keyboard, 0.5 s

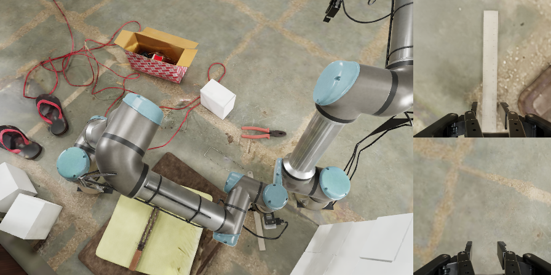R 492 737 829, 0 100 0, -36 0 -93, 42. L 223 1079 120, 1 100 0, -100 1 -10, 39. Camera 1099, 1 93 38, 100 -1 0

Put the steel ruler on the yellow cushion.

R> x1 L> a1 f2 x1
